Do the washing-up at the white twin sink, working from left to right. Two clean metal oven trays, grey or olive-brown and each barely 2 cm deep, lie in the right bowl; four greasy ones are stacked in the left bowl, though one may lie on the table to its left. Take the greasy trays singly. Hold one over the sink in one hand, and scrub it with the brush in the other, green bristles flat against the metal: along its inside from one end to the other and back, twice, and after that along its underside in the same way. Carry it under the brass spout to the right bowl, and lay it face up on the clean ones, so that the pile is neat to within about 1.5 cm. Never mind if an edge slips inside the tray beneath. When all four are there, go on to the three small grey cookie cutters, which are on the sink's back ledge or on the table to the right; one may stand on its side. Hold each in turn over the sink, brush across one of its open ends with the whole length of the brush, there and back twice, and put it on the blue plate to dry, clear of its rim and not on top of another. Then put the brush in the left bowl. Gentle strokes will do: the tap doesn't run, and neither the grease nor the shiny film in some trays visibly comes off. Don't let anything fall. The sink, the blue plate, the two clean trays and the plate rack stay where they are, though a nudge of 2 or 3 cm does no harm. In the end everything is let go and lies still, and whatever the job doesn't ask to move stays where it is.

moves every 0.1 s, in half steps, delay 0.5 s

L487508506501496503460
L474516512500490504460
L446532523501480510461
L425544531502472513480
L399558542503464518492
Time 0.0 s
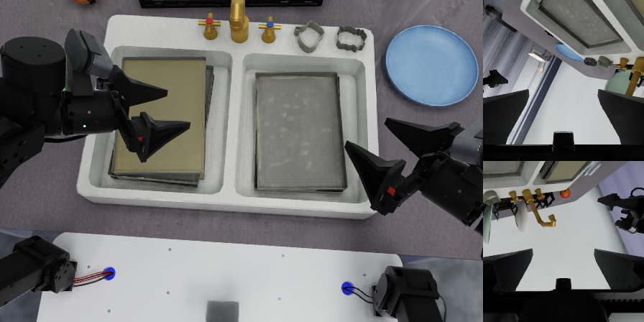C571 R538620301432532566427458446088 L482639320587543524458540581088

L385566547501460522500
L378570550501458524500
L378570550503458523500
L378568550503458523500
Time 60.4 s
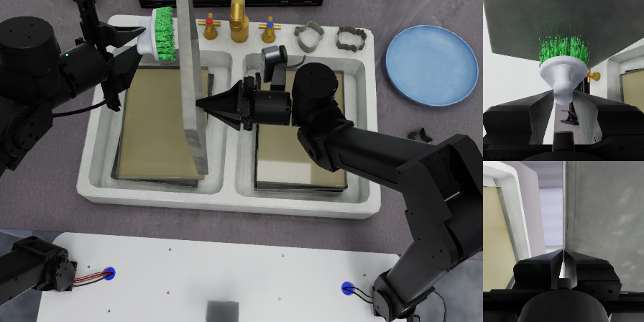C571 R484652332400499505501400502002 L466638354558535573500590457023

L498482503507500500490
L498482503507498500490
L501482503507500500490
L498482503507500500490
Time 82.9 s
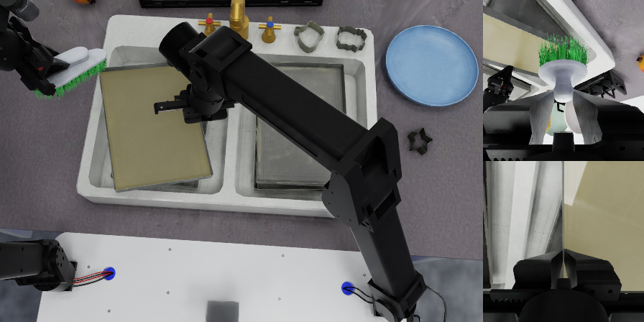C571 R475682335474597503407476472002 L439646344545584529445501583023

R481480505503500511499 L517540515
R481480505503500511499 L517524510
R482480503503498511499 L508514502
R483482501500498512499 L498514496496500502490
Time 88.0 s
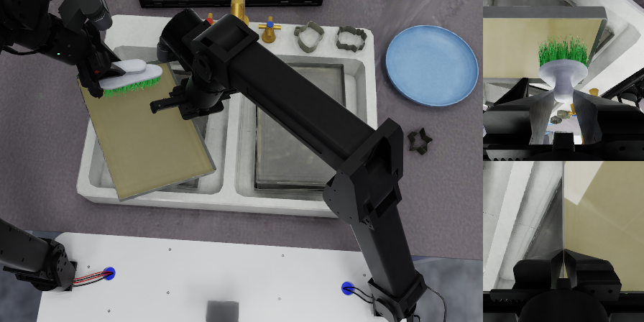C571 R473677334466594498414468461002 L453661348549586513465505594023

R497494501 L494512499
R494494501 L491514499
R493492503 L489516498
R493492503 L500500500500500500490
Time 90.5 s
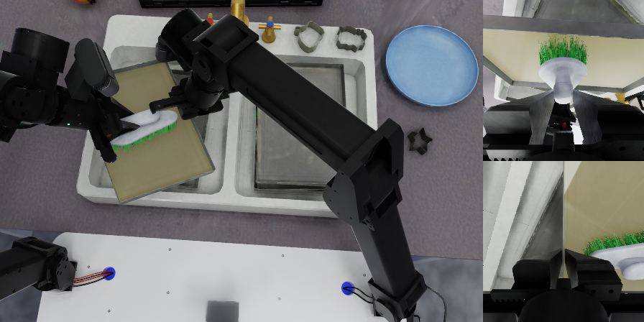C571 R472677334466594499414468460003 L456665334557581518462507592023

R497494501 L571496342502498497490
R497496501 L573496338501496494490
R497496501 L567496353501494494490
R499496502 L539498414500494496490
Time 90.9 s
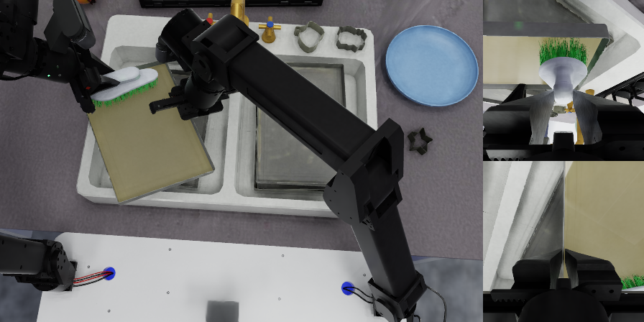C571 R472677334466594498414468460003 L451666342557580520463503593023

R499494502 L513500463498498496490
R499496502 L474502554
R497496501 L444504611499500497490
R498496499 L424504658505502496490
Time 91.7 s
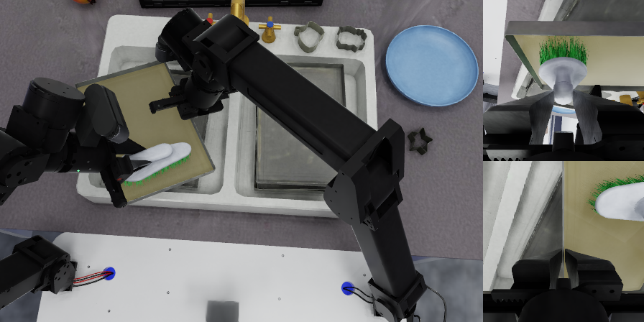C571 R472676334466594499414468460004 L462666317560578520462506592023

L498446511
R500504496494506506497 L507442500499488490490
R503510495489510510497 L509454505494474480490
R504514493485514517497 L510448513488458467490
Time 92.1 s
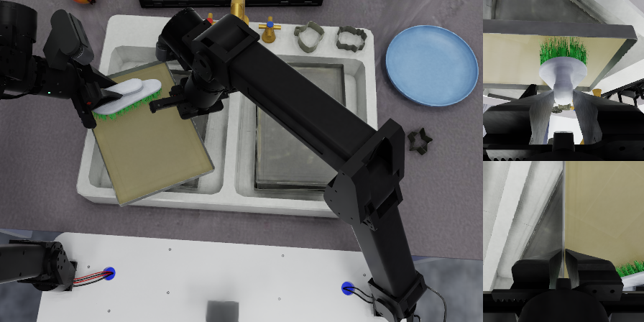C571 R472676334465594499414468460004 L449667344561576521462505593023

R504514493484518523497 L512436519486450458490
R509510489478524531497 L510422518480440448490
R512506488476528539497 L508412517476434440490
R521492489474534550497 L506408518474430435490
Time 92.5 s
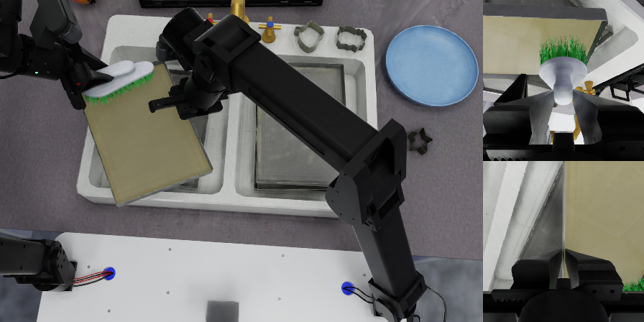C571 R472676333462592496415463463004 L449659346562575524456507590023

R530480493476540558497 L502408515474430432490
R535460500483540567497 L504422517475430433490
R534446507491538572497 L507436516475430433490
R518434513502528574497 L519460519471434433490
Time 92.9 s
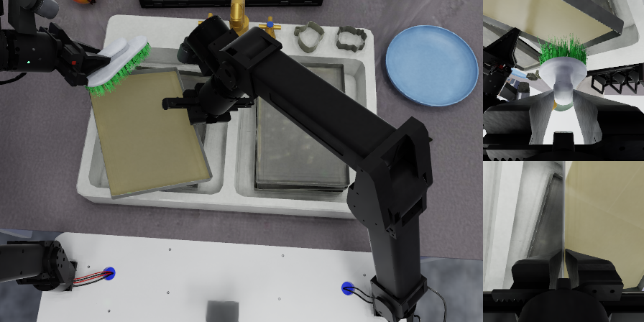C571 R475678331446584491418445482004 L449647350568561540432533565023

R505426519508522571497 L529472518467438431490
R487422518515510563497 L544488513463448430490
R479424515519504556498 L551492508463454430490
R475434510519498545500 L551496505467464435490
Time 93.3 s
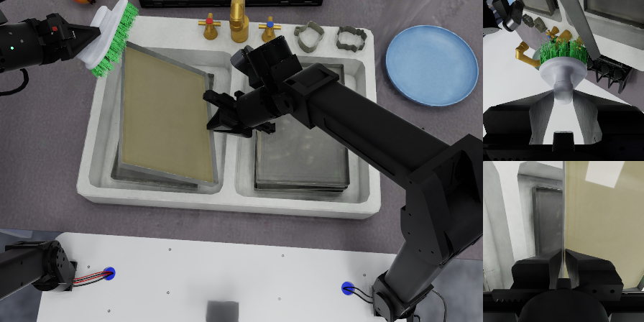C571 R486673331418557500443418511004 L450635353566544561432569523023

R476450504516496535500 L546494502472470443490
R481462500514496527500 L538492500477476453490
R485470498512498522499 L532490498482480461490
R493482500509500512499 L516484501494488475490
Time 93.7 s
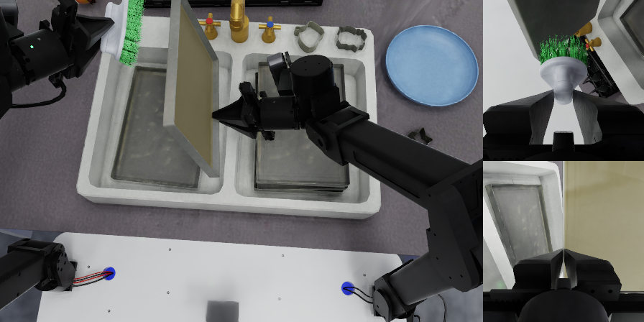C571 R487659333402517510483402508002 L459636355559537572468592478023

R498494503506502506499 L505480503503494488490
R500502507 L500478504508496495490
R501504510502506501499 L498480503507498497490
R501502510502506501499 L498480503508498498490
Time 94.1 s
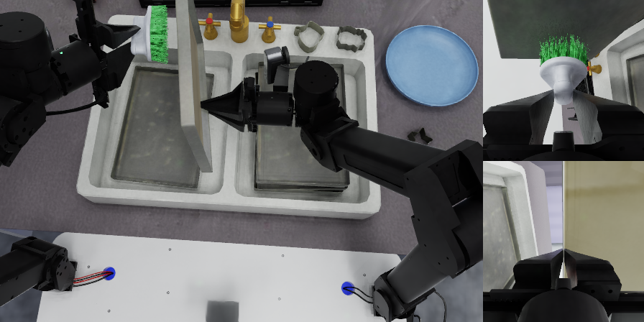C571 R485653332400502506498400502002 L465639354558536573494591459023

R502502508503506499499 L498482503508498498490
R502502508503506499499 L498480503508498498490
R502502508503506499499 L498480503508498498490
R501500510504506500499 L498482503508498498490
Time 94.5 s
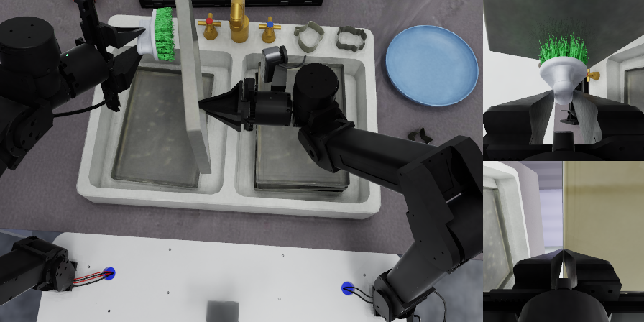C571 R484652332400499505501400501002 L466639354558535573500590457023

R501500510504506500499 L498482503508498498490
R502500508504506500499 L498480503508498498490
R502500508504506500499 L498480503508498498490
R501500510504506500499 L498480503508500498490
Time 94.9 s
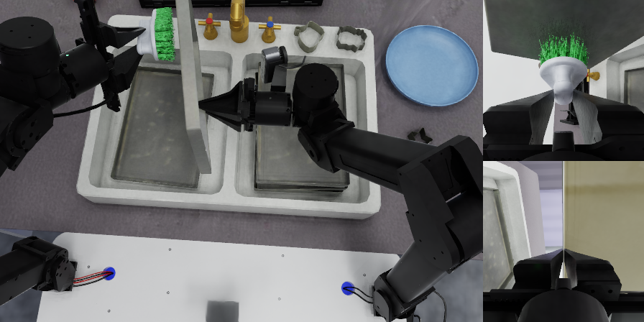C571 R484652332400500505500400502002 L466639354558535573500590457023

R501500510504506500499 L498480503508500498490
R502500508504506500499 L499480502507500500490
R502500508504506500499 L501480503507500500490
R501500510504506500499 L501482503509500501490
R501500510504506500499 L501482503510500499490
R502500508504506500499 L501482503510500499490
R502500508504506500499 L501482503508498498490
R501500510504506500499 L499480502507498500490
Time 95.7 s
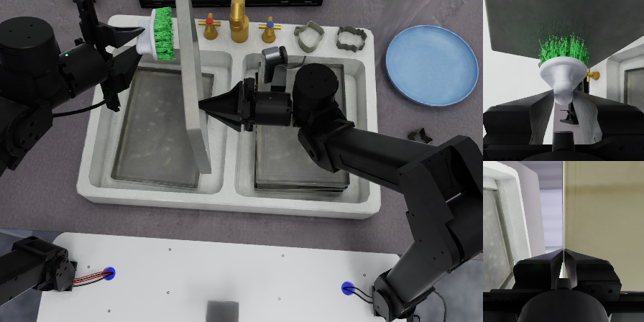C571 R484652332400500505500400502002 L466639354558535573500590457023

R501500510504506500499 L498482503507498500490
R502500508504506500499 L498482503507500500490
R502500508504506500499 L498480503508500498490
R501500510504506500499 L498480503510500499490
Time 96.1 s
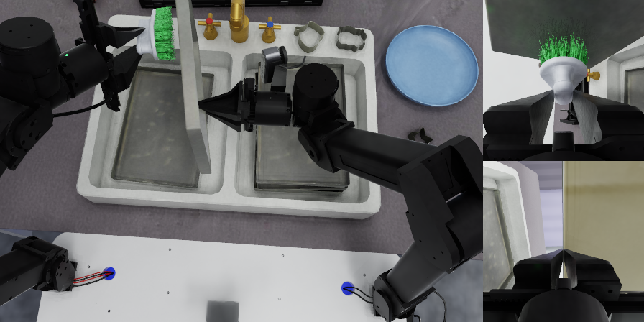C571 R484652332400500505500400502002 L466639354558535573500590457023

R501500510504506500499 L501480503510500499490
R501500510504506500499 L501480503510500499490
R502500508504506500499 L499482502507500500490
R501500510504506500499 L499482502507500500490
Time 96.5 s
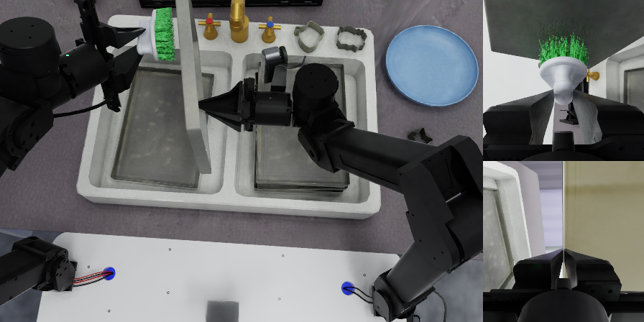C571 R484652332400500505500400502002 L466639354558535573500590457023

R502500508504506500499 L499482502507500500490
R500500507504506500499 L501480503510500499490
R500500507503506499499 L501480503510500499490
R500500507 L501480503510500499490
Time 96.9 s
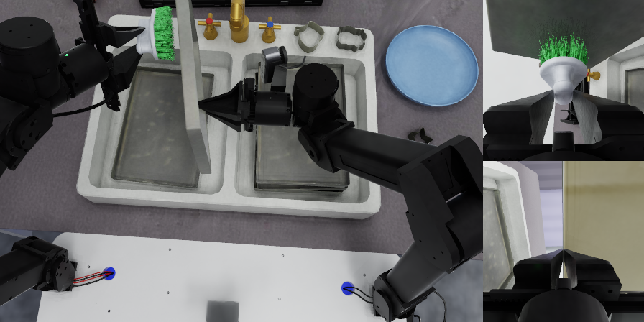C571 R484652332400500505500400502002 L466639354558535574500590457023

R501500506 L499482502507500500490
R501500506 L505482503507500500490
R501500506 L511484505507500500490
R501500506 L513486506507498500490
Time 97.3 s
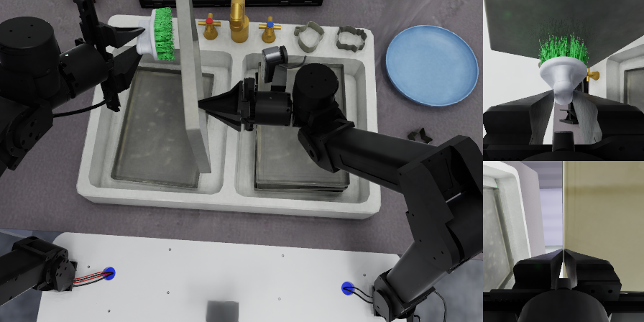C571 R484652332400500506500400501002 L466639354558535574500590457023

R501500506 L510486506506498499490
R501500506 L510484506
R501500506 L511486505
R501500506 L513486506506498499490
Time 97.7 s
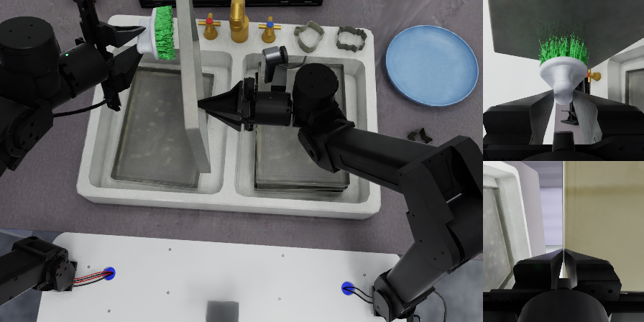C571 R484652332400500506500400501002 L467638354559534573500591458023

R500500504 L513486506
L517484503
R498498496 L519484500
R497498493 L500500500500500500490
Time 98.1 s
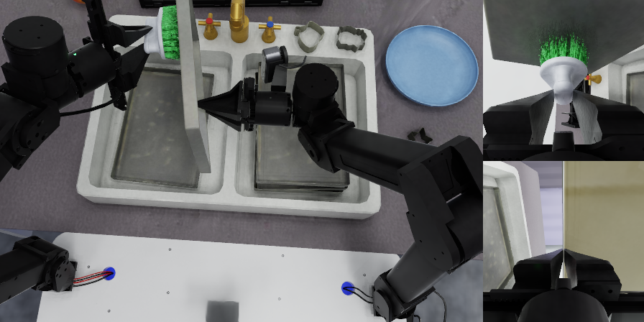C571 R484652332400500506500400501002 L469638354558534574500591458023

R496500491 L500500500
R495498490
R497498493 L503496499
R497500493 L503494499
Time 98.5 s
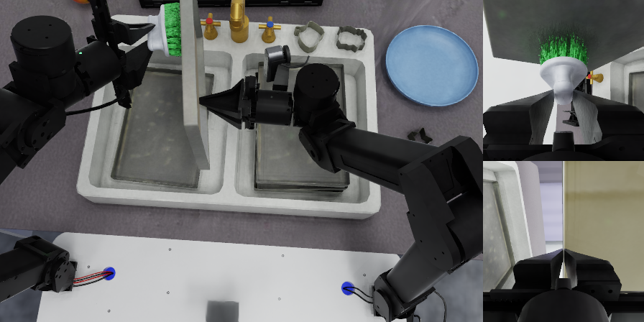C571 R485652334400500510500400501002 L470638356555534576500591459023

R497500493 L503494499
R497498493 L509490466502502497490
R497498493 L515486429504506493490
R497500493 L519486366504506493490
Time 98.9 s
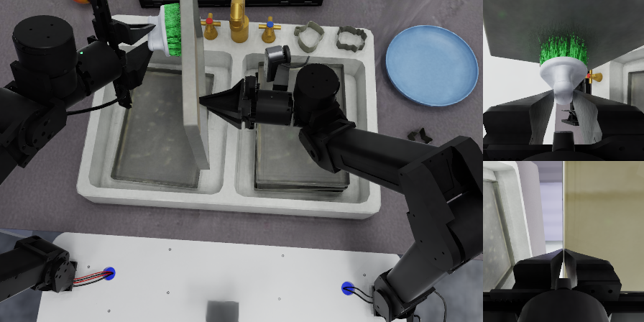C571 R485652334400500509500400501002 L470639356555535576500591458023

R498500496 L518488326505504496490
L513492318
L509496332
L509496398501502498490
L508492460502504497490
L501488559
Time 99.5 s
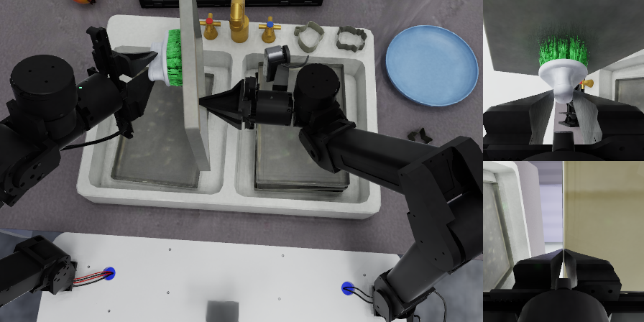C571 R485652333400500508500400500002 L473637333558532575500592460023

L497488627
L497484674507506497490
L500478688509510496490
L503478656508510495490
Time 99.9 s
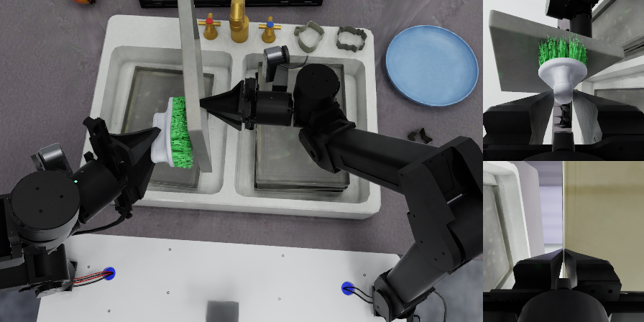C571 R485652332400500507500400500002 L475636312558531575499593462023

R499500494 L504478615508510495490
R497500493 L507482516505506496490
R497500493 L510486438504502498490
R499500494 L513488356
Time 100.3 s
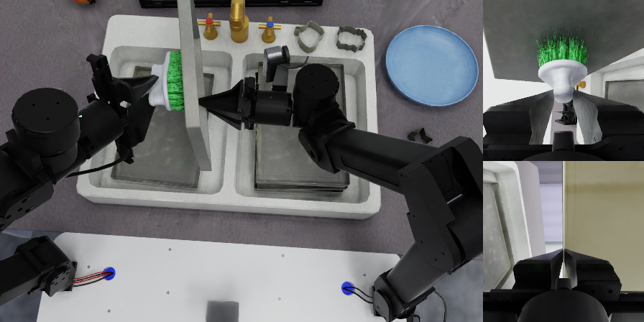C571 R485652333400500509500400500002 L471639343555535576500591458023

L516494317
L515496312500506496490
L511498326
L511496394500504496490
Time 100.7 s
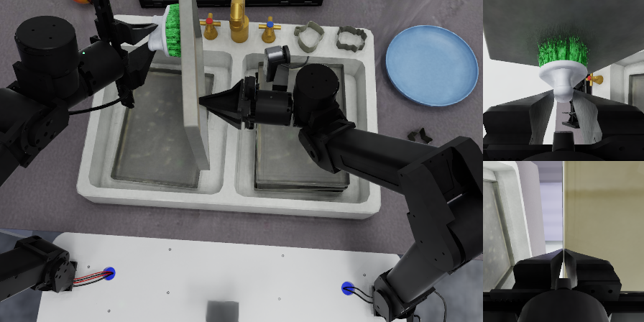C571 R484652333400500509500400500002 L471638351556533576501591459023

L509492459502504497490
R500502504 L503490560
R501502506 L499488631
L496484678507508497490
